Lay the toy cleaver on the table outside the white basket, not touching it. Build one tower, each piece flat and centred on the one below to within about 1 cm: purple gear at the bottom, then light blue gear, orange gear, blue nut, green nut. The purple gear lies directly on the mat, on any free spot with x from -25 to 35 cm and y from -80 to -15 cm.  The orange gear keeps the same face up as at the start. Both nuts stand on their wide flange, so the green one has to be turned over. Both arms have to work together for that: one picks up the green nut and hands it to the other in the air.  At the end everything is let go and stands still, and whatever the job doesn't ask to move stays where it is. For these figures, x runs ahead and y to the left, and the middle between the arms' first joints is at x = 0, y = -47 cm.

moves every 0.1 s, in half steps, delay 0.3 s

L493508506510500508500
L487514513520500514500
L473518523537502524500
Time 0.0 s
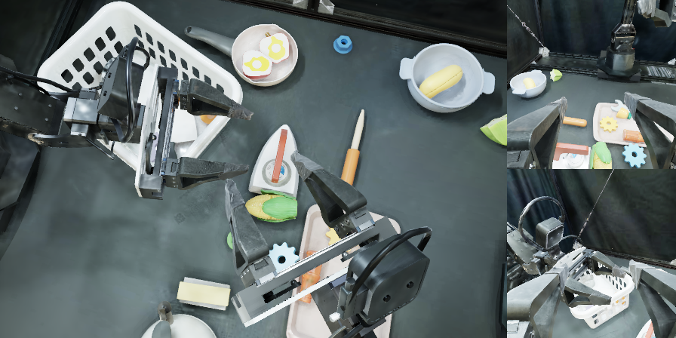C571 R500597285454497589586524545061 L498621301599507492493491401060

L465522533547502532500
L458526539552506539500
L455526537553508543500
L455522537554516545500
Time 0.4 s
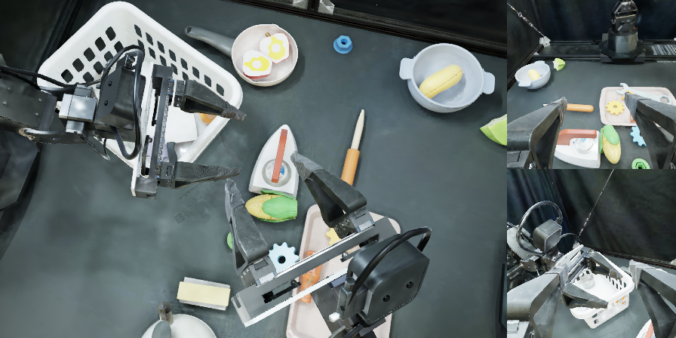C571 R500597285454497589586524545061 L494625302598520492491506401060

L458512532549522544500
L463506535544528545500
L462506532534534547500
L463506527520536549500
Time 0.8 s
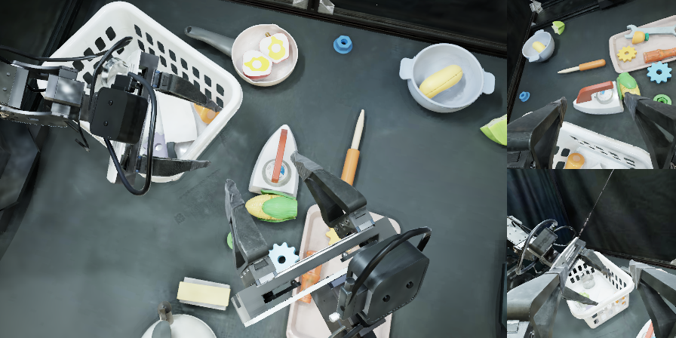C571 R500597285454497589586524545061 L485632307587549496476535410060

L463504525517540547500
L465508525511546547500
L465510527505548546500
L466510522494550545500
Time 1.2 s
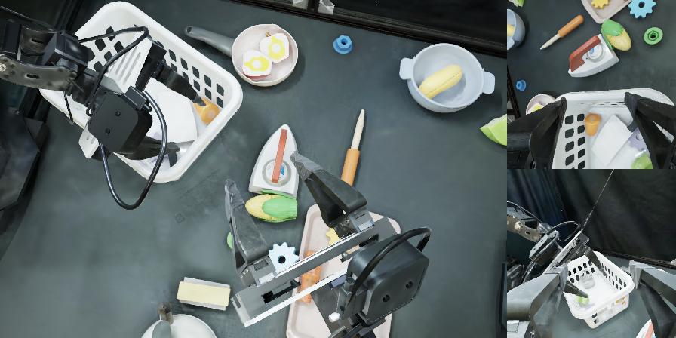C571 R500597285454497589586524545061 L477636312566575491443542430060

L467508518487552542500
L472508511480550538500
L475508506475548535500
L486514501479534524500
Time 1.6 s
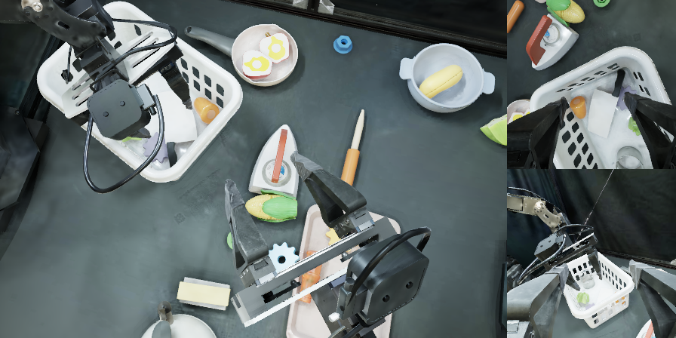C571 R500597285454497589586524545061 L469640315535591477413522455060

L494522499485522514500
L500512500491510506500
L505500503
L510490506
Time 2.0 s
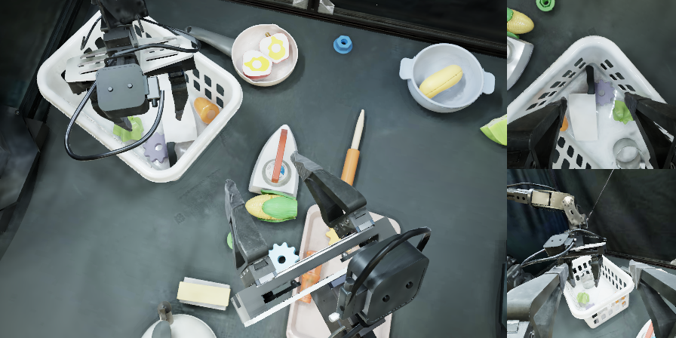C571 R500597285454497589586524545061 L464645316507591459402499479060

L510488506
L510488506
L507488504
L505490503
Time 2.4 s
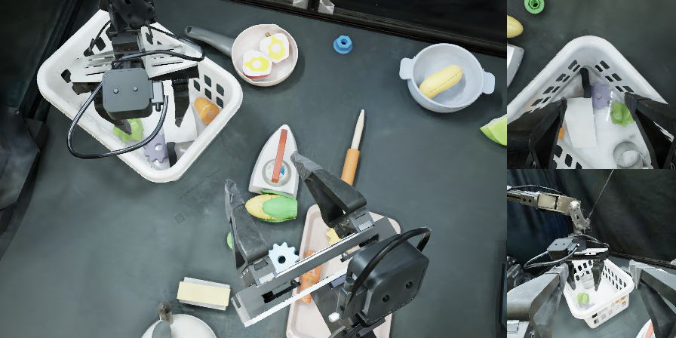C571 R500597285454497589586524545061 L464647315503590457402495483060

L502494501
L502494501
hold
hold
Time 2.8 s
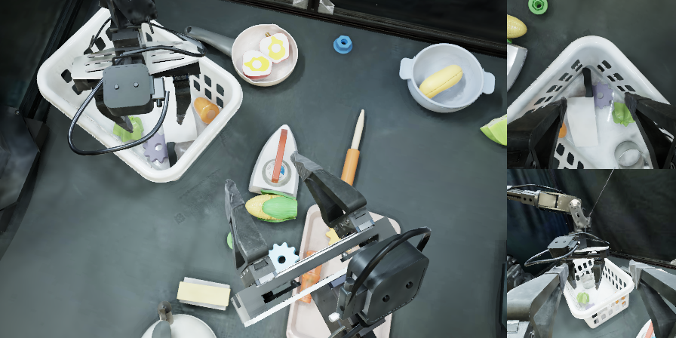C571 R500597285454497589586524545061 L465646316504590456402496482060

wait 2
L504524509496498501473
L509552519493494504473
L507590513494494508485
L502614501494494508500
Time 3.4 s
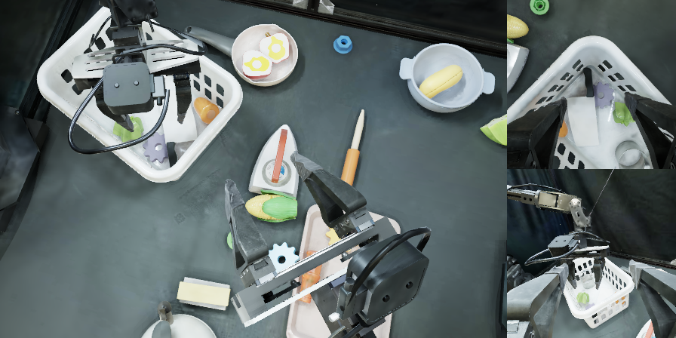C571 R500597285454497589586524545061 L465646316505590456402497482055

L497618486496498507500
L493612481497498507500
L491584480
L488564476
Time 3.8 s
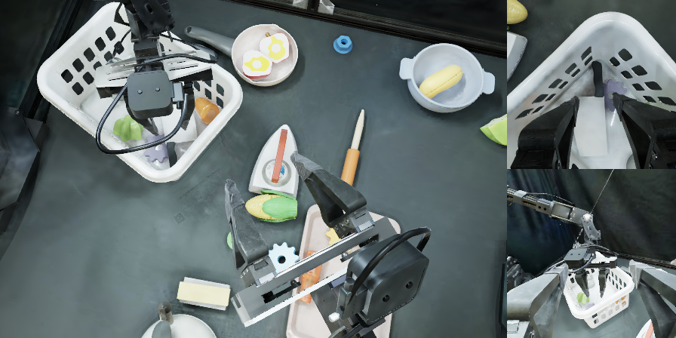C571 R500597285454497589586524545061 L468659318506588454402496480034

L487538480
L484524485
L485514489
L485512489
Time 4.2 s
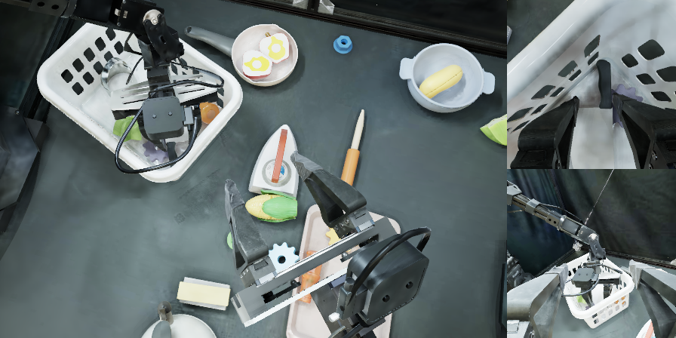C571 R500597285454497589586524545061 L468671317506588454403495478034

L485512489
L485512489
L488508491
L492506494
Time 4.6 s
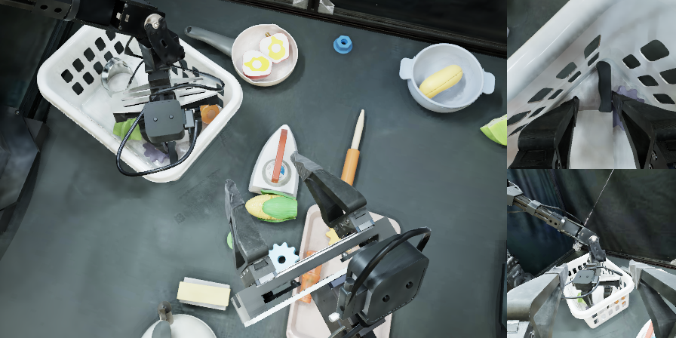C571 R500597285454497589586524545061 L468672316506588454403495478034

L497502497
hold
hold
hold
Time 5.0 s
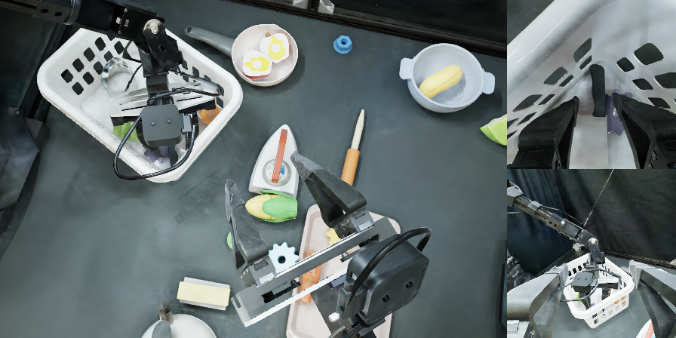C571 R500597285454497589586524545061 L467673315504588453403493479034

hold
L499500502500500500466
L499500502500500500466
L500500500500500500481
L500500502500500500488
L500500502500500500488
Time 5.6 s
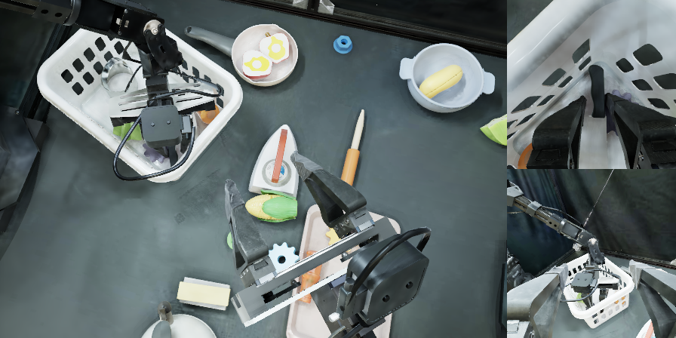C571 R500597285454497589586524545061 L467674315504588453402493479016

L500500502500500500488
L494474501
L486450503
L491404504
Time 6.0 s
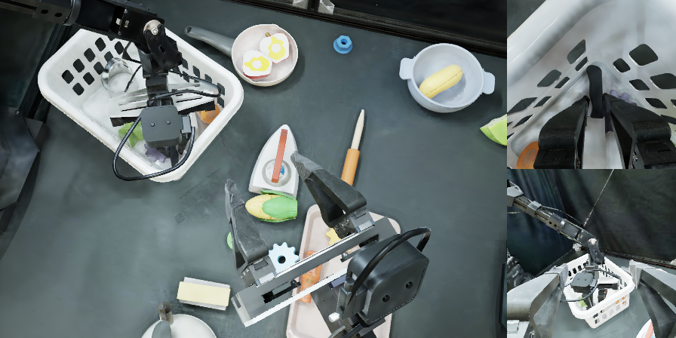C571 R500597285454498589586524545061 L467674315504588453402493479013

L496372507503498497490
L504346507505498495490
L508336508507498494490
L491352481507498494490
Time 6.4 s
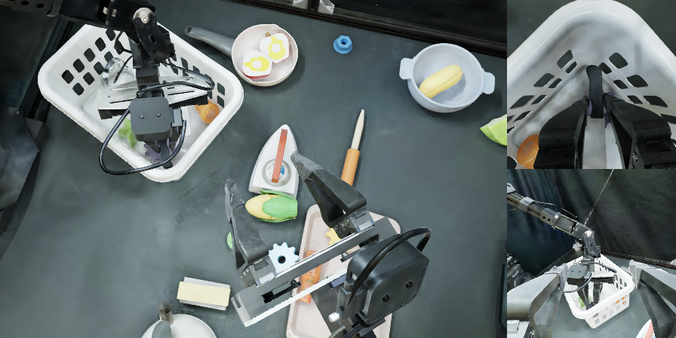C571 R500597285454498589586524545061 L464664315501588452402491480013

L478370458507498494490
L452426417507500494490
L435472390505502495490
L421506375503502495490
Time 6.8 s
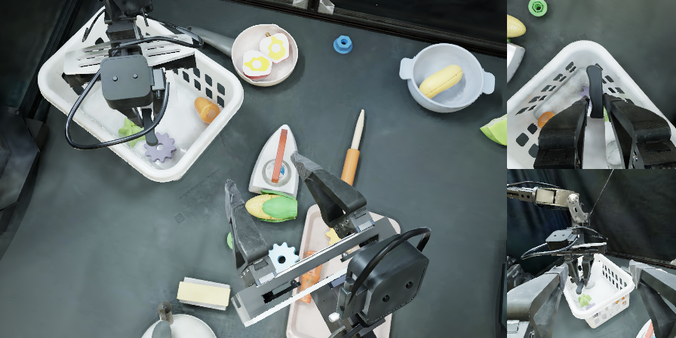C571 R500597285454498589586524545061 L462640314503589455403492478013

L419518373503500497490
L417522374
L417524374503500497490
L439564406505502497490
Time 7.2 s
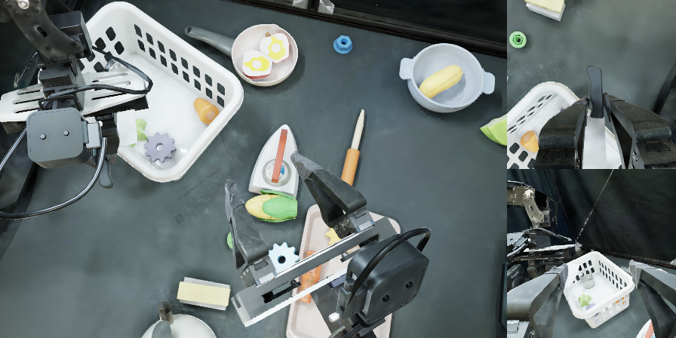C571 R500597285454498589586524545061 L450635295504591459403494478013

L460606435505502497490
L485636473
L496650491504496499490
L502638500504494501490
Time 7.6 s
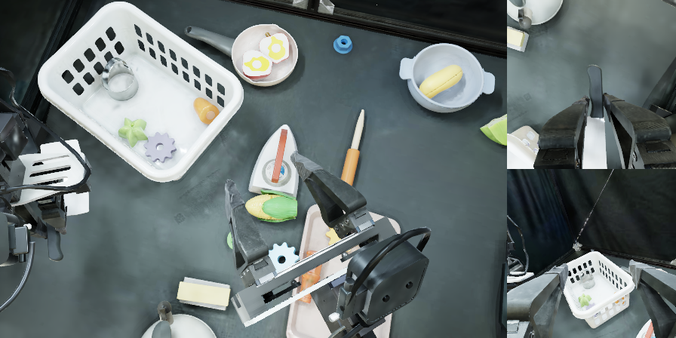C571 R500597285454498589586524545061 L436643275505592462402497479013

L502620500
L502586500
L500562500
L500534500
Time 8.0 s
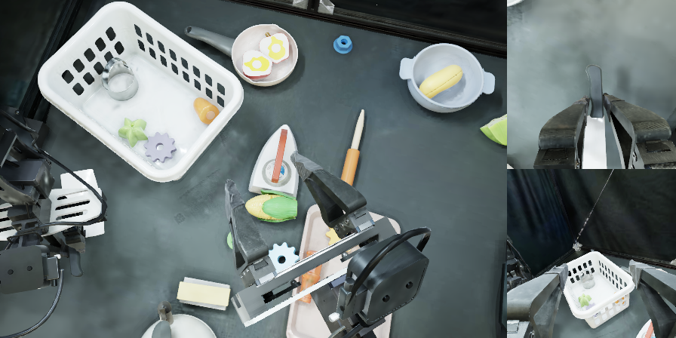C571 R500597285454498589586524545061 L435667273506593464402498478013

L500516500
L500506500
hold
L500504500500500500522
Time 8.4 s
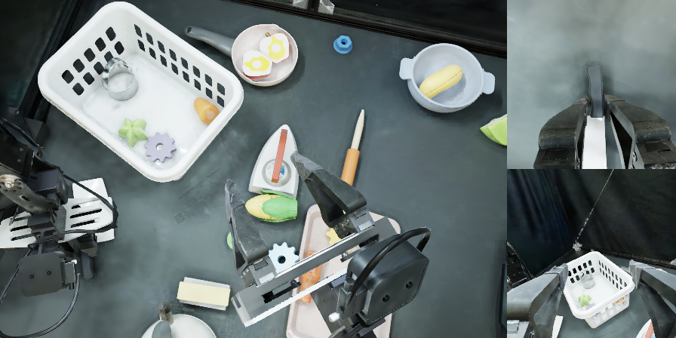C571 R500597285454498589586524545061 L435676273507593464403498477013

L498504500500500500522
L498502500500500500517
hold
hold
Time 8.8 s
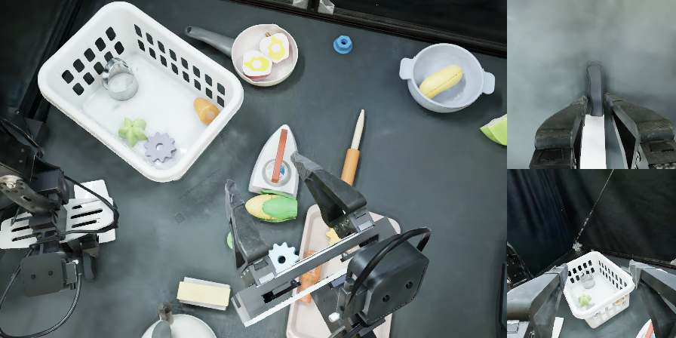C571 R500597285454498589586524545061 L435677273506593464403498477024

hold
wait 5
R501512498496494491500 L499476504500500500527
R503528495491488480500 L497452507500500500527
R506546492483478463500 L501412512500502500515
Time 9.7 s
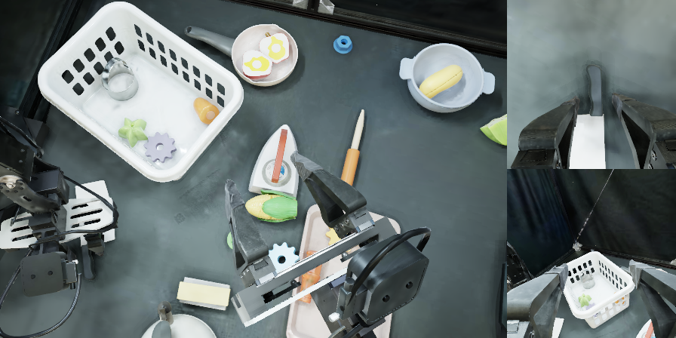C571 R500597285454498589586524545061 L435677273507593464403498477034

R510558489477470454500 L508382517
R512570491472468449500 L526380549
R515574492469466446500 L544390580499500496500
R515578492468466444500 L558410607
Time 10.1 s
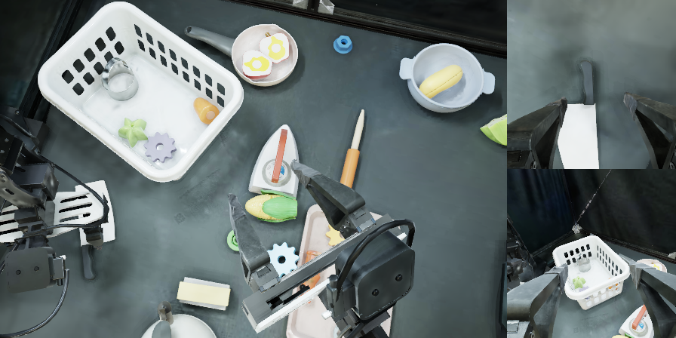C571 R500604283446511584584511553061 L433668275504593464403496477060

R514576489466466444500 L565422618498498499500
R513574487467468446500 L566430622
R511570485467470448500 L566432622
R507562484466470453500 L566432622498498500500
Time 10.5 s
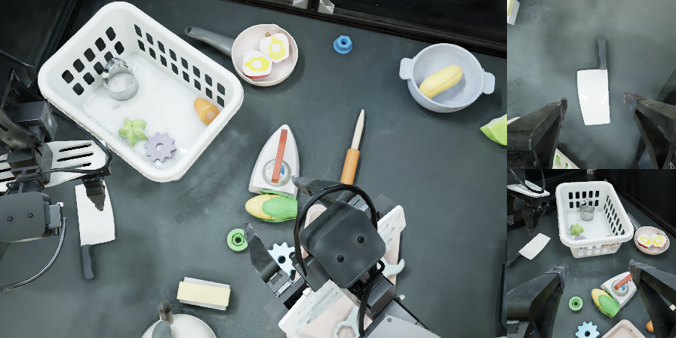C571 R503618281440545567571491570061 L439651288504593463402496479060

R505562485466472453500 L564432625
R503564485466472451500 L564446625498500500500
R504566483465472447500 L564460623
R502568481465472447500 L546526573500500500500
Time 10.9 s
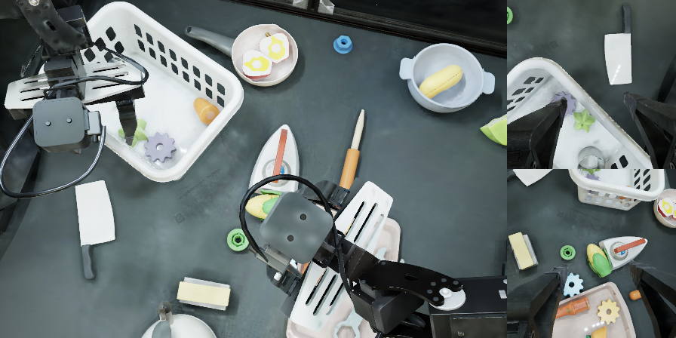C571 R506631279450572548551480584061 L449642306503592461402494479060

R504566483465472447500 L527584528
R505566485467472446500 L516614496500502498500
R505566485468472444500 L506622482
R503560485469472448500 L502596483
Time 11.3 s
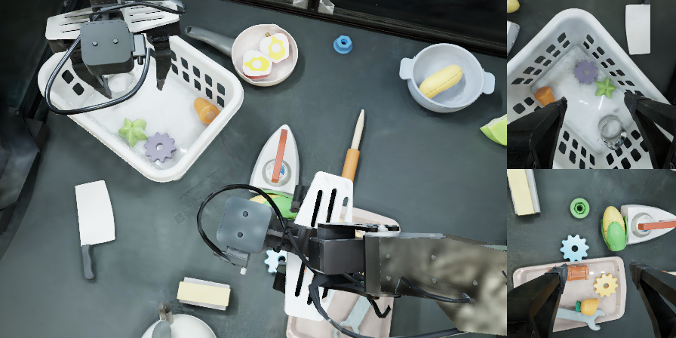C571 R510646276477595522521483596061 L459641325502591460403493479060

R503556485472474451500 L503570487
R500540490477480462500 L503536493
R496528491483486473500 L503512497
R491508496489494488500 L501502498
